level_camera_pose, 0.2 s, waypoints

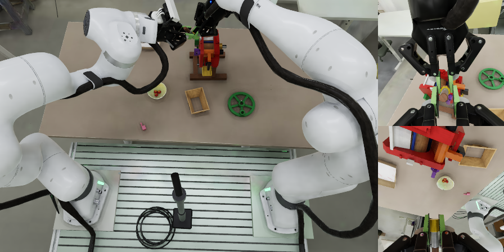R 32 778 672, -49 87 -7, 31 10 -94, 16. L 6 759 660, 80 49 34, 33 12 -94, 26. Camera 1076, 1 92 38, 100 -1 0
R508695418451587493531510406016 L502690415580549534533512406026

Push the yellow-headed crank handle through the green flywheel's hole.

R508695418451587493531510406000 L502689415580549534533512406000
